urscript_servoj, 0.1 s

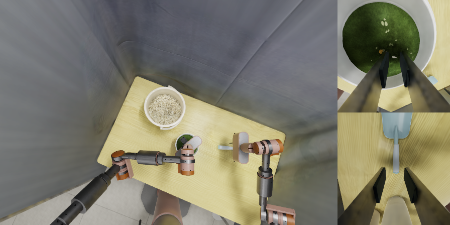R joints 149 -89 -117 -62 27 115 101, 528 -191 114, 0 1 -100, -96 -26 0, 31. L joints -127 -99 154 -88 -26 103 -131, 458 33 115, 13 -11 -99, 86 -49 16, 17. Camera 420 141 1117, 17 6 -98, 34 -94 0
servoj([2.6061, -1.5535, -2.0422, -1.0795, 0.4625, 2.0110, 1.7572]) # right
rq_move(154) # right
servoj([-2.2117, -1.7331, 2.6908, -1.5402, -0.4466, 1.7895, -2.2882]) # left
rq_move(198) # left

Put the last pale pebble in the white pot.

rq_move(156) # right
servoj([-2.2720, -1.7118, 2.6440, -1.6012, -0.5196, 1.8498, -2.2135]) # left
rq_move(197) # left
